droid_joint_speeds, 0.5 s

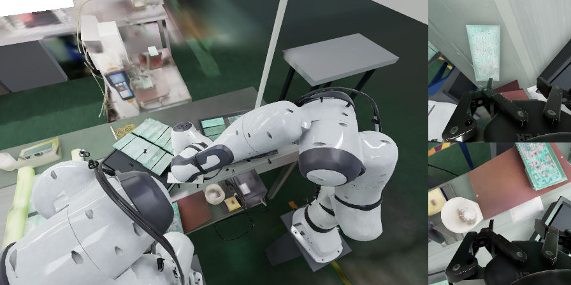R joints 65 20 -16 -121 25 135 51, 338 147 104, -19 11 -98, 38 93 3, 80. L joints 47 -6 -27 -159 -21 139 154, 311 388 85, -13 -24 -96, 87 -48 0, 84. Camera -52 179 956, 55 -22 -81, -38 -93 0

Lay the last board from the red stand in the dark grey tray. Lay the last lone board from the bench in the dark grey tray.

[0.00, 0.09, 0.22, 0.20, -0.13, -0.09, -0.01, 0.03, 0.10, 0.09, 0.13, 0.00, 0.18, 0.09, 0.13, 0.05]
